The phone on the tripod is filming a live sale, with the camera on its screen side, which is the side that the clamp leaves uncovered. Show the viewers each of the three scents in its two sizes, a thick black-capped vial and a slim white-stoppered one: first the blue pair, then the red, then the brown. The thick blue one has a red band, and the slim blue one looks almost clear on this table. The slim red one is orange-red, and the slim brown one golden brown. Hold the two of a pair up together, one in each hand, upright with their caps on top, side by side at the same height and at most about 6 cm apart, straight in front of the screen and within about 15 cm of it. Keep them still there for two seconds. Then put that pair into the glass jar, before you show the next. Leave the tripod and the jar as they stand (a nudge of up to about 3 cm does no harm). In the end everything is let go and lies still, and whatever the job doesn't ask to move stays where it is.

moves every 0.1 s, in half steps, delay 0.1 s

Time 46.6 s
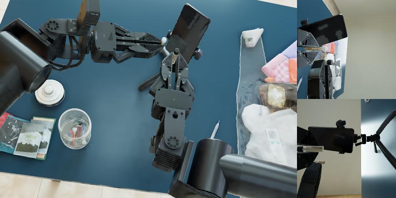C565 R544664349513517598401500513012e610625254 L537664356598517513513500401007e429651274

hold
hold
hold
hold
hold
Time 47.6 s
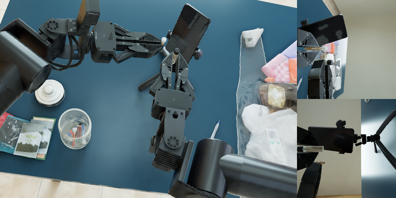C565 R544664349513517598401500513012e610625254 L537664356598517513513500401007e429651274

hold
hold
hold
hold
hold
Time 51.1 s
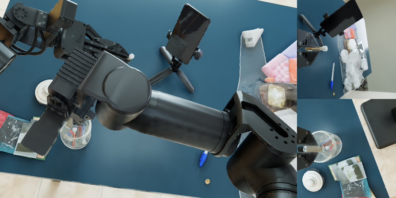C565 R485688314494599509411491545012e570628278 L517669347591541497490515402007e413643275

R502556501
R500564500e496498501
R500564498e495496503
R505556505
R503548503
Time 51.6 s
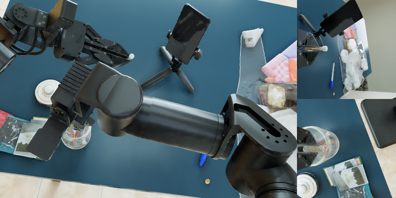C565 R485701315494599509411490545012e569629278 L517669347591541497490515402007e413643275

R502544500
R500530498
R501520498
R500510498498498500514
R499506496498498500505
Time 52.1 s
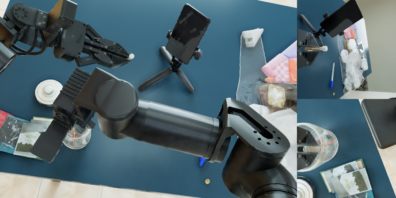C565 R485708316494599509411491545012e568631277 L517669347591541497490515402007e413643275

hold
hold
hold
hold
hold
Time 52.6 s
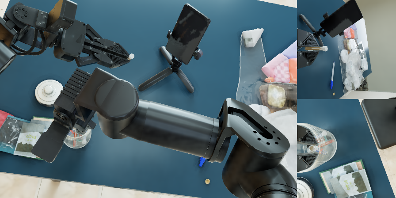C565 R486709316494599509411491545017e568631277 L517669347591541497490515402007e413643275

hold
hold
hold
hold
hold
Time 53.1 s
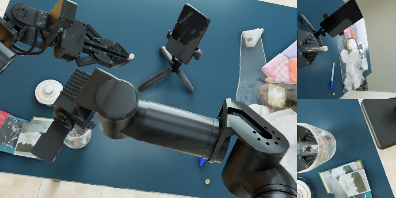C565 R485709315494599509411491544017e568631277 L517669347591541497490515402007e413643275

hold
hold
hold
R500482500 L486506495500502508494
R500466498 L473512490499506519494
R500438500 L457514486500508527494
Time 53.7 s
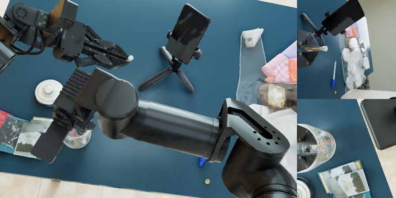C565 R485707315494600508411491544017e568631277 L515670346589544496488514402007e412642275

R502422500 L451516485501508531494
R500410502 L445520479503510536494
R500408502 L444520473505510538494
R538430495e548452509 L446518466510510539494
R575454485e585454493 L448522457511510543494
